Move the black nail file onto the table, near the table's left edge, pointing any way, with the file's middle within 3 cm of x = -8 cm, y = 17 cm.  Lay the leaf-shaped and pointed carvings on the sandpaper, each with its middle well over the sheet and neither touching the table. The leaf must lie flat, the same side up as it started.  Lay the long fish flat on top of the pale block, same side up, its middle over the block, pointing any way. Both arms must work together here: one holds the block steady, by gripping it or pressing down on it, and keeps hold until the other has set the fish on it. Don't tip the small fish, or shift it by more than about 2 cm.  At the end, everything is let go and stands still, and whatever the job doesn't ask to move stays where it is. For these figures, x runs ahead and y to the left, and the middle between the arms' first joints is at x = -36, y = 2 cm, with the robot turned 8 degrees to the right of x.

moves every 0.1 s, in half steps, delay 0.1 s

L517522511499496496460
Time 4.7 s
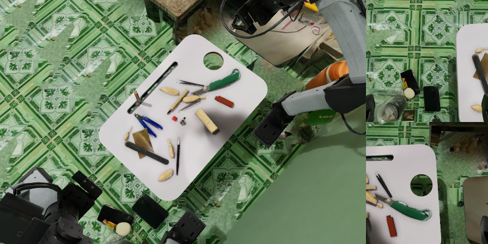C575 R543643368463587533567500575098 L435644249465588532569501572098

L534544523497492492460
L535542521497492492460
L538540521499486493479
L539542523499484493490
L549552527499482490500
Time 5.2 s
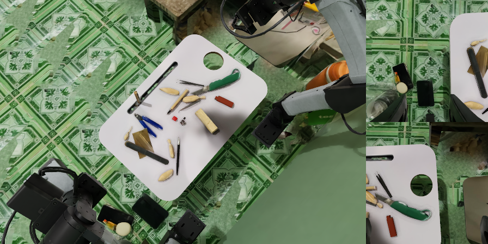C575 R543643368463587533567500575098 L440652254471591529569499573039

L532536516499482493500
L532536516499482493500
L537542520499480493500
L548554529497482489500
L532538519499482493500
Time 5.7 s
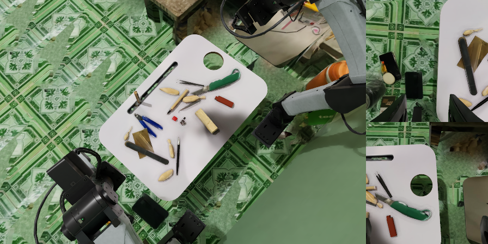C575 R543643368463587533567500575098 L449662259476594524565497576039

L532538519499482493500
L535546524497482492500
L547560530496482487500
L532546521496482490500
L534548520494482489500
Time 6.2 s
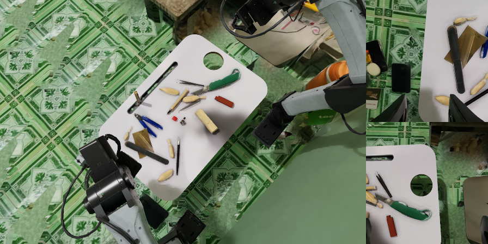C575 R543643368463587533567500575098 L458674265482596520559494580039

L537552526496482490500
L545564531493482487500
L534550520493484490500
L534550520493484490500
L539552526494484489500
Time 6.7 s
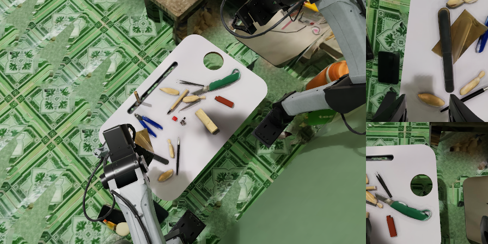C575 R543643368463587533567500575098 L466684271488598515553494584039

L548566531492484486500
L535548519493486487500
L535546516493486487500
L534544517496486487500
L538552519494488486500
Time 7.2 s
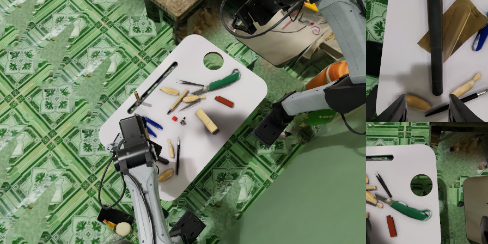C575 R543643368463587533567500575098 L472693275492599510548495588039

L530540510494490489500
L524534507497492492500
L518532507499494493500
L517534503497496494500
L517532500497496494500
